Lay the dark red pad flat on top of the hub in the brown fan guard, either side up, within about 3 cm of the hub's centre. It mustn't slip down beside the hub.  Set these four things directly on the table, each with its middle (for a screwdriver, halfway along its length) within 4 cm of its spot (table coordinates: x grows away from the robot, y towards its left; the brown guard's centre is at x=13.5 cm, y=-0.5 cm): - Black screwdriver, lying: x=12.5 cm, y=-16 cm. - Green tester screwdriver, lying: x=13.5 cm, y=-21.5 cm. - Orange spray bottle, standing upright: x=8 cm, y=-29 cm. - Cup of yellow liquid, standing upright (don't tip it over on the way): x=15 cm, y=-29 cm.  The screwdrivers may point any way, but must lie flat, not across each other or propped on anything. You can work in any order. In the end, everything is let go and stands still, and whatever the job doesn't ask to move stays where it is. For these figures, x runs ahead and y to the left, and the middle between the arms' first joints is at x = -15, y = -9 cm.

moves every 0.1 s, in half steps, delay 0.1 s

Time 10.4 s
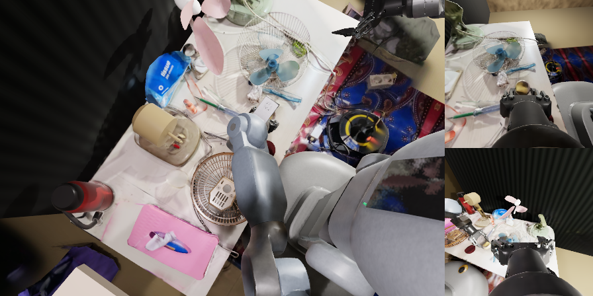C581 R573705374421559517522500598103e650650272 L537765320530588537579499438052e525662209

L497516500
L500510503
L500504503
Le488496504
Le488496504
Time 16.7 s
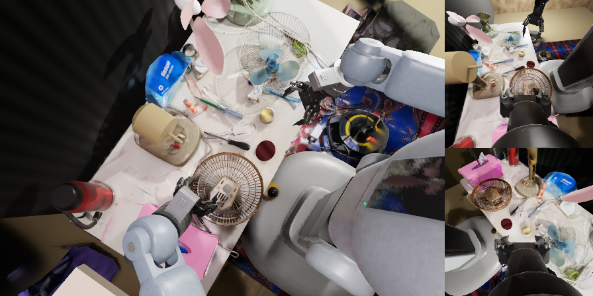C581 R547741314462592486467500594089e652648283 L485725257529588537578500437073e502642149

R484520467502492493500e471520479 L472496461
R481528456503488490500 L466492450
R474530447504486489500 L451494437e484462467
R485520464502492493500 L474498460e486472478
R485520464502492493500e474516482 L470498462
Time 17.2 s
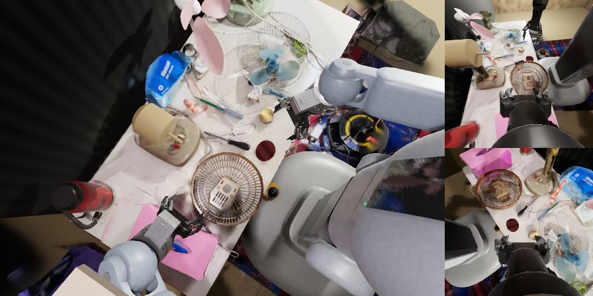C581 R542747304471595487458500591089e645653282 L477723246530588537578500438073e500635143

R485530461505488491500e464520480 L464492454
R477530444503488490500 L453492443
R489522466502492493500 L471498459
R488522479500494497500 L479500466
R492528486502496496500e475510481 L480498468
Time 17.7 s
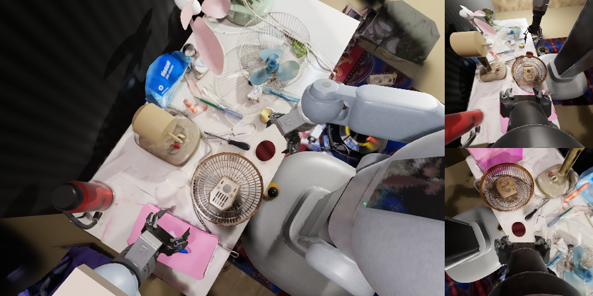C581 R539754295479597488450500587089e639656280 L469720236529588537578500437073e498629138

R492526483e477510477 L477498467e487474487
R493520485499498498500 L485500474e489476489
R497518492 L484500479
R494514492502498499500 L488500484
R497512492 L489500486
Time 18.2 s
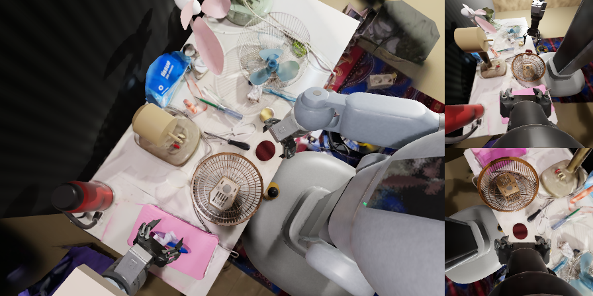C581 R537759292481597488448500586089e635658277 L464720230530588537578500438073e497625136

R495508494 L489500486
R498508494500498497500 L490498487
R496510495 L490498487
R496508495 L491500489e491484495
R499506496 L495500491e490486497
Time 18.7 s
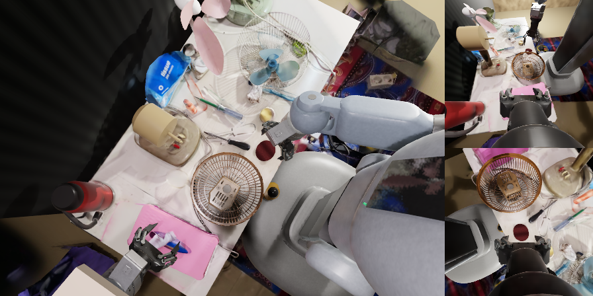C581 R537761291483598488447501585089e633659277 L462719228530588537578500438073e496624135

R498502497 L497502492
hold
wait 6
R491528495
R484554489
R491550489
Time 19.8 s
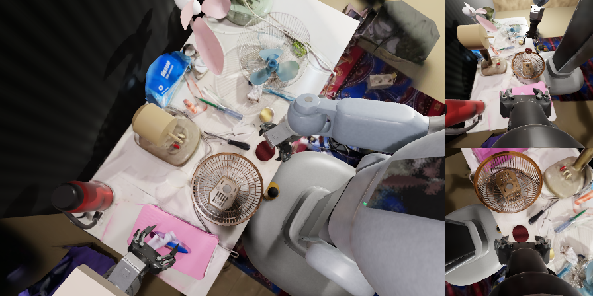C581 R535765290482598489447500585089e631660276 L462719227529588537578500438073e495622135

R501524494499500498494
R502504499500500500494
R500500500500500500488
R502500499500500500488
R502500499500500500488
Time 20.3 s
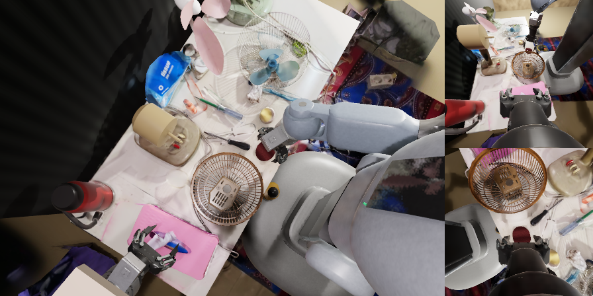C581 R534770289483598489447500585079e628661276 L462719227530588537578500438073e495622135

R500500500500500500488
R500500500500500500488
R502500499500500500488
R503500498500500500488
R503500498499500498488
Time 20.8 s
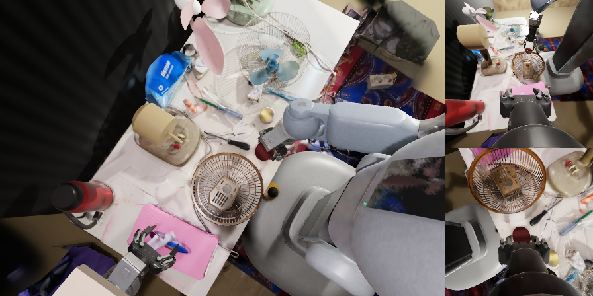C581 R534769290482598489447500585064e628661276 L462719227530588537578500438073e495622135

R503500498499500498494
R502502499500500500494
R503484500500500500494
R504464499500500500504
R500440503
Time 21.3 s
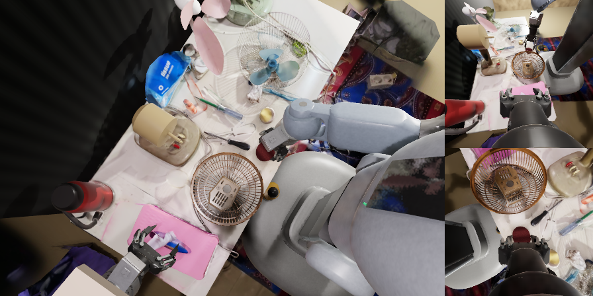C581 R534767289483598489447500585063e628660276 L462719227530588537578500438073e495622135

R498426501
R497452502
R497484502
R504500499
R504500499
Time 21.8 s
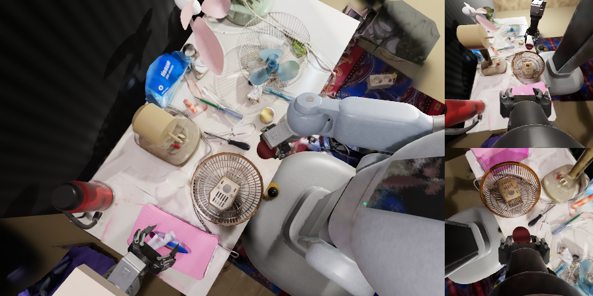C581 R534757289482598489447500585063e632659278 L462719227530588537578500438073e495622135

R504500502
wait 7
R493478491500492500500
R482456481500484500500
R462432471500476503500
R456420463501468502500e471510528
R451428460501464502500e458512525
R446442453500464503500
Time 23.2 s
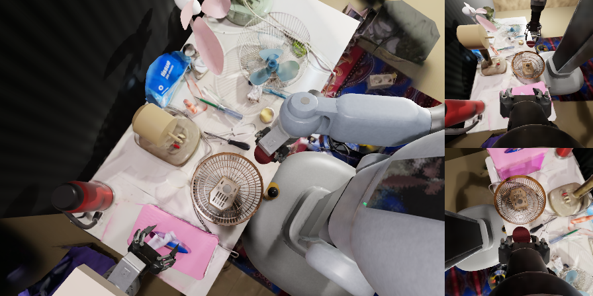C581 R529744283486598486431501572063e628660284 L462719227530588537578500438073e495622135

R448462457500464503500
R451476457500464503500
R454492457500464500500
R456500456500464500500
R455508459500464500500e431502541
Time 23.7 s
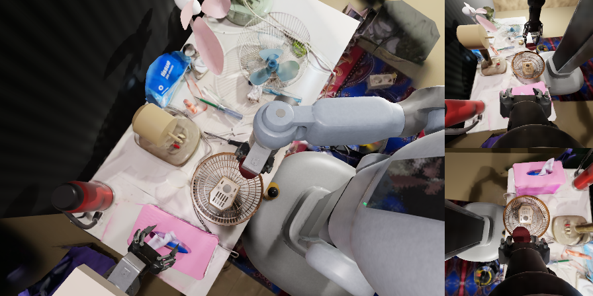C581 R517736271491598481411500546063e614663291 L462719227530588537578500438073e495622135

R457514458500464500500e426498548
R457524468503462500500
R457532465502462499500
R459542464502466499500e420490524
R464548470500470500500e425486531
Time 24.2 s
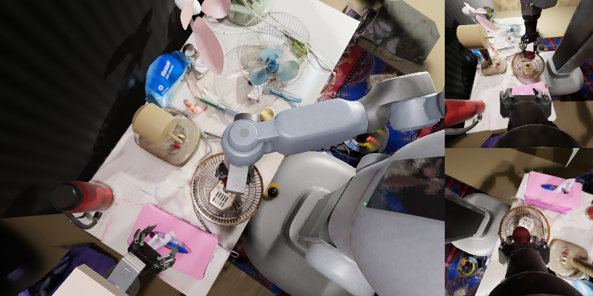C581 R505741260497598479401500514063e596663297 L462719227530588537578500438073e495622135

R476542486502478499500
R487538490502488499500
R495536486500494500500e471490518
R499532488502496499500e472488527
R497528502
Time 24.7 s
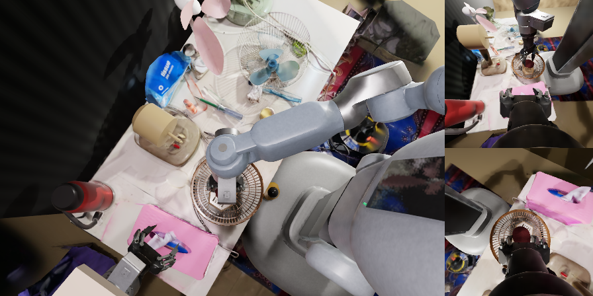C581 R501751255500598478400500500063e584660302 L462719227530588537578500438073e495622135

R498522497500496500500
R499516493e481492515
R498514494e478488520
R497514502
R498514501
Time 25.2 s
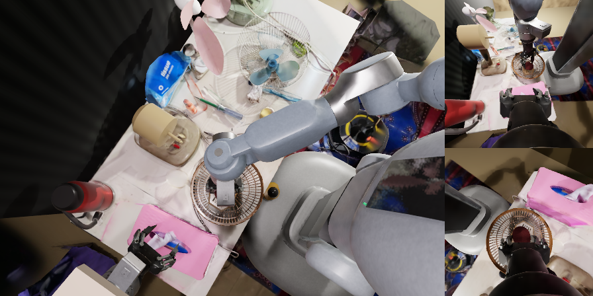C581 R500755255500598479400500498063e580658305 L462719227530588537578500438073e495622135

R496512495500498500500
R497508492e480492510
R499506496e483492514
R499504506
hold
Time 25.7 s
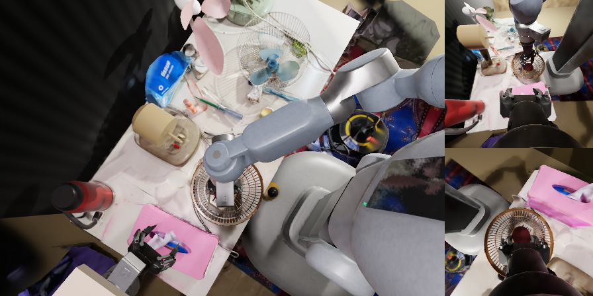C581 R500757254501598479400500497063e577657306 L462719227530588537578500438073e495622135

hold
R498500501500498500525
R498500501500498500525
R500500500500500500519
R502502499500500500505
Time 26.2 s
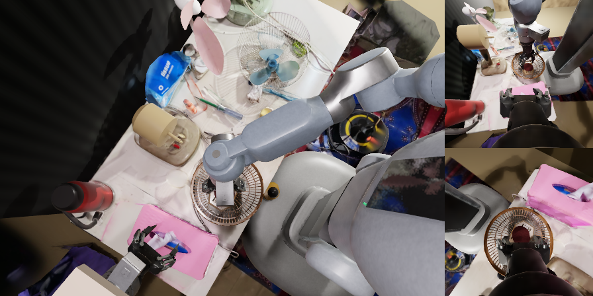C581 R499757254501598479400500497085e577657307 L462719227530588537578500438073e495622135

hold
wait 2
R501480502
R501460507
R494436512
R491420515e493478549
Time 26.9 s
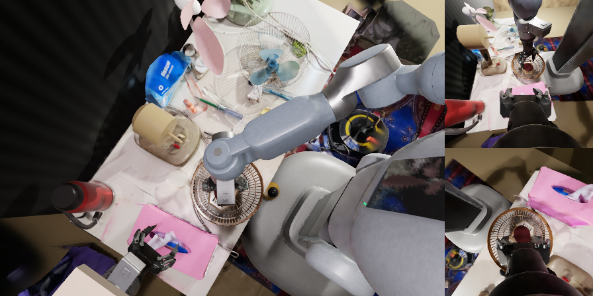C581 R501753256502598479400501496087e578657309 L462719227530588537578500438073e495622135

R491446507e490482536
R492480503
R503498498
hold
hold
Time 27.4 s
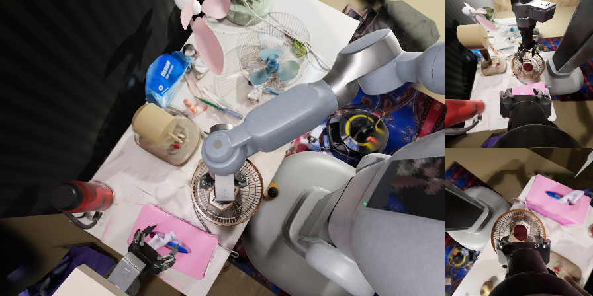C581 R499744257501598479400500497087e577654316 L462719227530588537578500438073e495622135

hold
R505492519499486498494
R506484541496472498494
R501482557497468500488
R501482557497466500488e477458558
R505486555497466500488e473454559
R501490563498466501488
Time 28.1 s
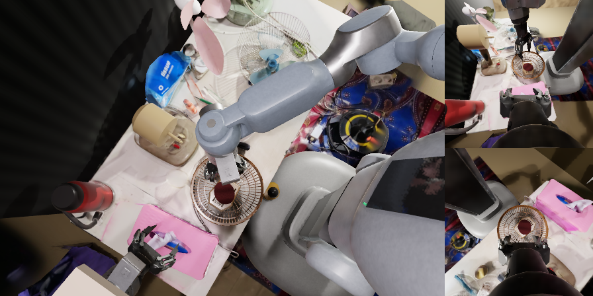C581 R502740267508597476405501470073e574648324 L462719227530588537578500438073e495622135

R504496558496466498488
R504498558496466498488
R501504560498466497489e468460530
R505510559498466497493e464458528
R500520566499466498500
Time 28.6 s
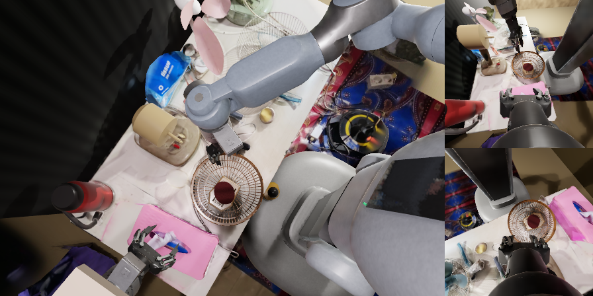C581 R503739280518595476420500440055e568639332 L462719227530588537578500438073e495622135

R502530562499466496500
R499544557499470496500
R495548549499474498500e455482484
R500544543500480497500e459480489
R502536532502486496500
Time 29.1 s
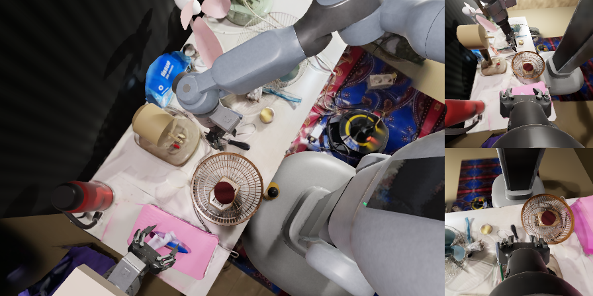C581 R504749293526594480440499420053e560634332 L462719227530588537578500438073e495622135

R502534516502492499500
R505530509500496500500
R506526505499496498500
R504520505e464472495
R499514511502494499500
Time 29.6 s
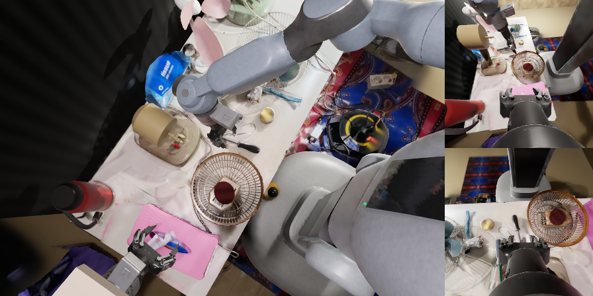C581 R505757296528594480445499416053e554633329 L462719227530588537578500438073e495622135

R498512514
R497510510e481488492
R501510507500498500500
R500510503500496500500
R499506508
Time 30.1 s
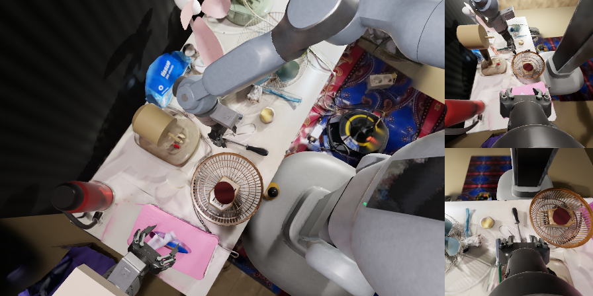C581 R505760297529594481447499415053e547627327 L462719227530588537578500438073e495622135

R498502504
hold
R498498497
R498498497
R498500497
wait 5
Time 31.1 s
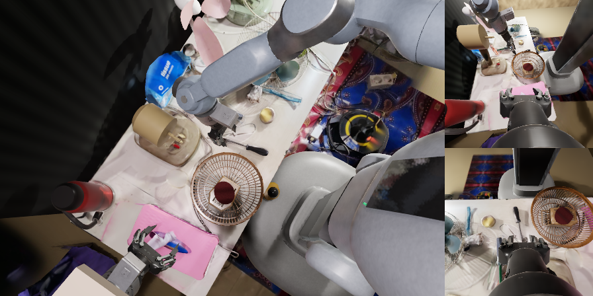C581 R505760298530594482448500414053e545625327 L462719227530588537578500438073e495622135

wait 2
R500476500502498503500
R503452500504496505500
R510458500508492517500
R516476498512488526500
R547488479511484527500
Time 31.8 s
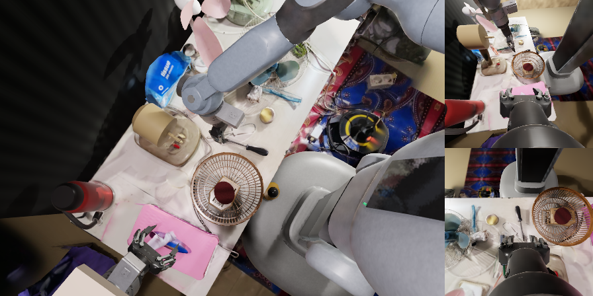C581 R505754301521597490451501413053e549620336 L462719227530588537578500438073e495622135

R557494469512484529500
R572496459508486524500
R576494454505488519500e559514530
R570496460505490516500e556520523
R566508458505492516500
